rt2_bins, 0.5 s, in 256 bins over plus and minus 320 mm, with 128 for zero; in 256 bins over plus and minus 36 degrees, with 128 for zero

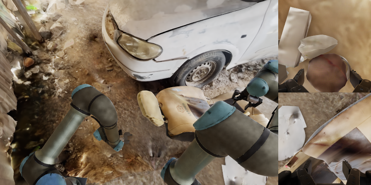R 500 -631 422, 0 -1 -100, 44 90 0, 63. L 463 201 -110, 0 7 -100, -16 98 7, 88. Camera -51 -57 1171, 63 4 -78, 7 -100 0

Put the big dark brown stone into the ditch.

0 128 128 128 128 128 128 70 128 128 127 128 130 128 123
